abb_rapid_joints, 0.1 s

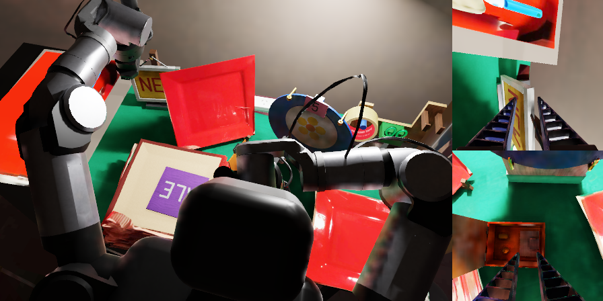R joints -112 -46 75 -123 -82 93 32, 349 -46 67, 48 -10 -87, -28 -96 -5, 28. L joints 51 163 40 -47 131 63 -16, 593 399 160, 40 30 -87, 88 14 45, 34. Camera -76 -40 843, 55 13 -83, 24 -97 0
T_ROB_R: MoveAbsJ [-112.5,-45.5,74.9,-122.7,-82.2,92.6,31.9], vmax, fine, tool0;
T_ROB_R: g_MoveTo 27.8;
T_ROB_L: MoveAbsJ [50.7,163.2,39.7,-46.8,131.3,62.6,-16.4], vmax, fine, tool0;
T_ROB_L: g_MoveTo 33.6;

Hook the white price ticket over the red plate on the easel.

T_ROB_R: MoveAbsJ [-111.8,-45.2,74.3,-118.6,-84.7,93.1,37.2], vmax, fine, tool0;
T_ROB_R: g_MoveTo 28.0;
T_ROB_L: g_MoveTo 34.3;
